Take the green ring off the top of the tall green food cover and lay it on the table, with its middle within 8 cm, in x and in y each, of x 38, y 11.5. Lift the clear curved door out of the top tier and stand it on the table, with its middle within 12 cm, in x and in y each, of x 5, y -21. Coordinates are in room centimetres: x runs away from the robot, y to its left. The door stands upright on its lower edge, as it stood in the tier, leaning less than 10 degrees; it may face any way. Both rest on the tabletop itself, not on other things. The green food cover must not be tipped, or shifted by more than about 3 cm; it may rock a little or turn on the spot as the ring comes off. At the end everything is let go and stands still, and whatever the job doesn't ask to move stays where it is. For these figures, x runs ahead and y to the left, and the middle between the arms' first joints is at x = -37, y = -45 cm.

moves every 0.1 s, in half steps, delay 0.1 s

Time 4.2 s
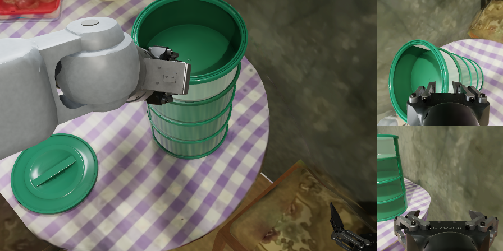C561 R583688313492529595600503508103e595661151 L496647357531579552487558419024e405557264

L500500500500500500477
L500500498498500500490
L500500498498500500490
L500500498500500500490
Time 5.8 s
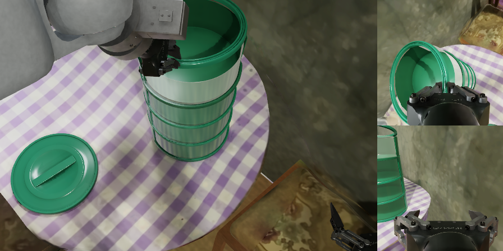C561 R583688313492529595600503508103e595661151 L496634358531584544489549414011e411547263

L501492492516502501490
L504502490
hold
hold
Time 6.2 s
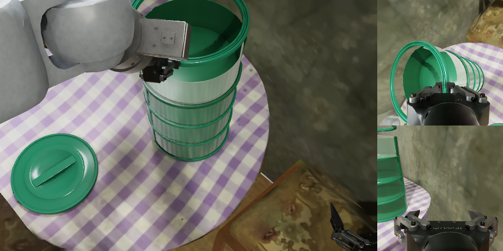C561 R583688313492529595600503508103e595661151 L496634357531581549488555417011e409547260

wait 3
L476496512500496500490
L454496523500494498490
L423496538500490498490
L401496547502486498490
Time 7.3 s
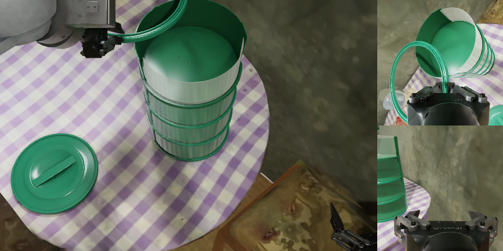C561 R583688313492529595600503508103e595661151 L464633373525580555501557418011e402553256

L382536554502484498490
L385552551500482500490
L398574543500484500490
L407584540502486500490
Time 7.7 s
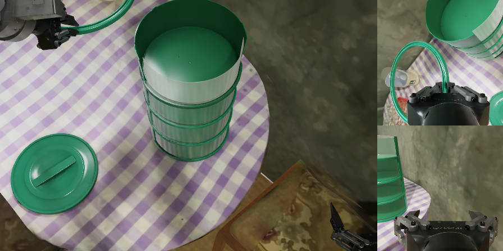C561 R583688313492529595600503508103e595661151 L442642383519578559510558419011e399559257

L421606526500488500490
L434614522500490500490
L451624513498492502490
L460626508498492502490e501556535
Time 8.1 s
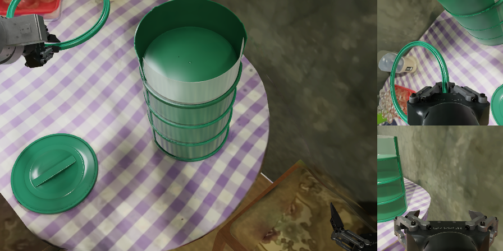C561 R583688313492529595600503508103e595661151 L429666388514578560516558420011e399567263

L471628504e505560535
L473628504498494500490
L473630502498494502490
L479626505500496502490
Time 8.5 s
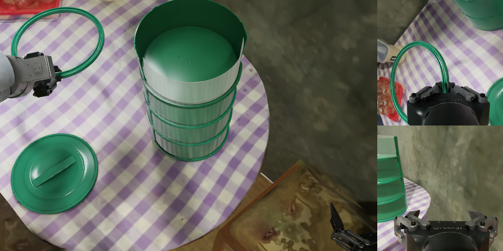C561 R583688313492529595600503508103e595661151 L424692389512579560518558421011e401579271

L475628504
L473628504500496502490
L473620506500494502490
L475616504
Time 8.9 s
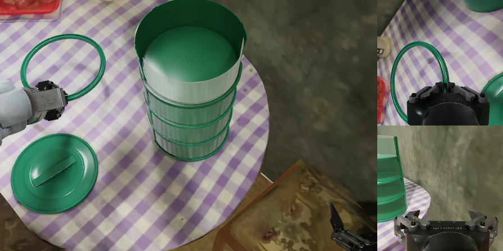C561 R583688313492529595600503508103e595661151 L420719389510579560521558421011e407592279

L479588507500496502490
L481564505
L488540510
L491536505
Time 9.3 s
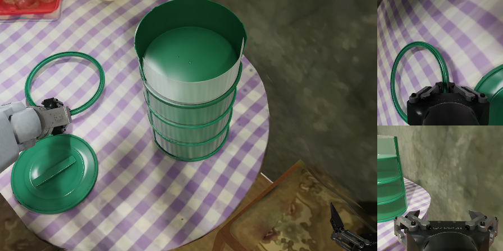C561 R583688313492529595600503508103e595661151 L417734389508580560521557421011e413603284

L495518505e522510516
L499504504e516498513
L499498504
hold
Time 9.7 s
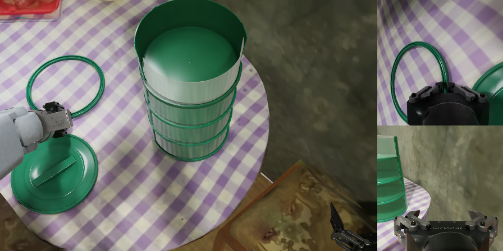C561 R583688313492529595600503508103e595661151 L416736390508579560522558421011e415606285

hold
hold
hold
L502500500500498500519
L500500500500498500519
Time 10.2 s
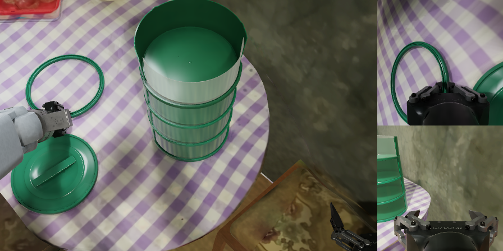C561 R583688313492529595600503508103e595661151 L416736390508579561522558421013e415606286

L502500498500500500515
L502500500500500500505
hold
hold
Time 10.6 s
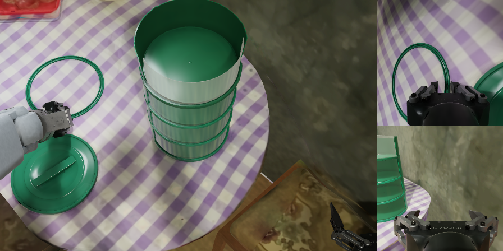C561 R583688313492529595600503508103e595661151 L416736390508579561522558421028e414604285

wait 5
L499480492
L498462486
L502432476498500498500
L512414463496502499500
L530394462492504497500e462402462
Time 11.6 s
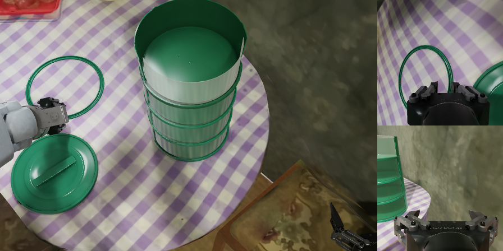C561 R583688313492529595600503508103e595661151 L416723387507580560521558421028e409593281

L547390457488506496500e466406456
L553384462488506496500
L557386460486506496500
L559386463486508496500
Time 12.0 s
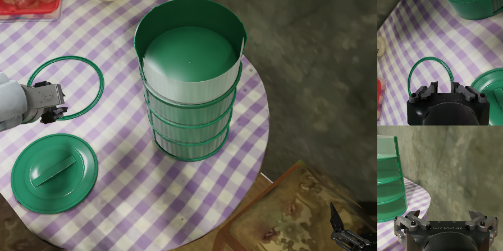C561 R583688313492529595600503508103e595661151 L426699379511585552519549415028e404575272

L560386465486508496500
L560390467486508496500
L564390470486508496500
L567390472484508497500
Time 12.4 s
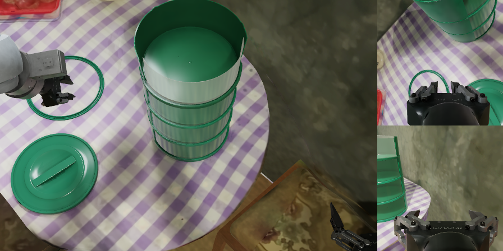C561 R583688313492529595600503508103e595661151 L438676372516590542516539409028e403562266

L569390472484508497500
L575390475484510497500e521462495
L577396474484510497500e524466500
L585402477485508496500
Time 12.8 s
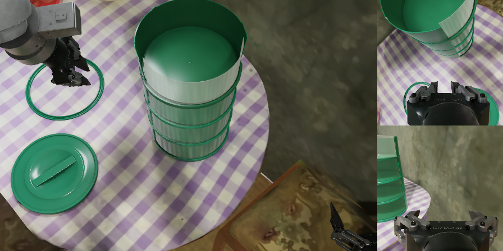C561 R583688313492529595600503508103e595661151 L454654365520594528510526404028e409552265

L589408478483508495500
L598422479482510497500
L606434480482510497500
L613462479480510497500
